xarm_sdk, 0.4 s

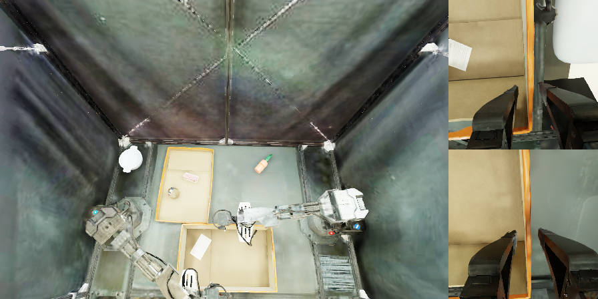R -37 -87 131, 0 -2 -100, 100 -1 0, 26. L -281 136 123, 0 2 -100, -100 0 0, 25. Camera -167 4 1136, 45 1 -90, 2 -100 1
right.set_servo_cartesian([-36.6, -87.1, 131.0, -179.8, 1.0, 89.2])
right.set_gripper_position(358)
left.set_servo_cartesian([-281.1, 135.6, 122.9, -180.0, 1.0, -89.7])
left.set_gripper_position(350)

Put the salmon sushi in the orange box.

right.set_servo_cartesian([-36.8, -83.4, 133.9, -179.8, 0.3, 89.7])
right.set_gripper_position(414)
left.set_servo_cartesian([-279.8, 136.4, 133.5, -180.5, -0.1, -89.3])
left.set_gripper_position(406)
